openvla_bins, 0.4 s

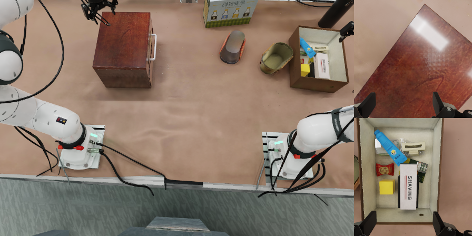R 802 -352 984, 1 34 94, 99 14 -6, 88. L -324 -450 960, 0 34 94, 80 -57 20, 88. Camera 1080, 0 -34 -94

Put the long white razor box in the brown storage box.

done
